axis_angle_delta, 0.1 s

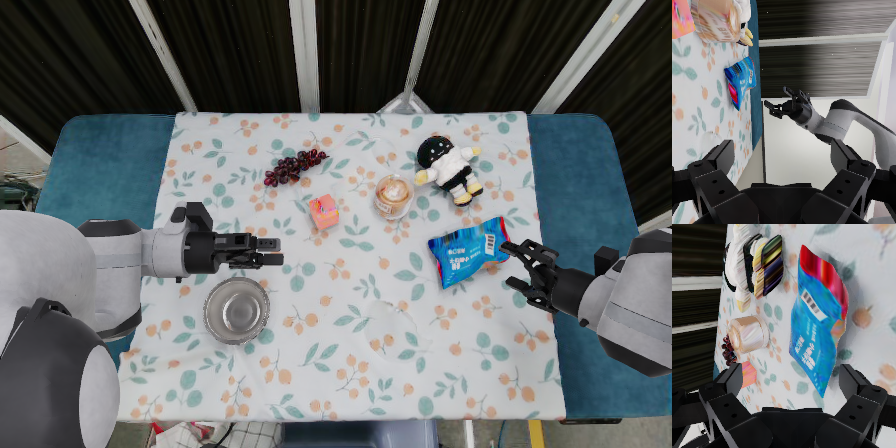R 478 -310 123, 51 58 -64, -51 -40 -76, 85. L 453 119 178, 9 -99 -6, 0 -6 100, 85. Camera 253 5 865, 36 2 -93, 7 -100 0

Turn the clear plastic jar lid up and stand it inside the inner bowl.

right position: 1.4 4.0 1.0; rotation: -0.78 0.50 0.38 11.3
left position: 0.3 -0.2 0.0; rotation: -0.96 0.23 -0.14 3.3; gripper: 8.5
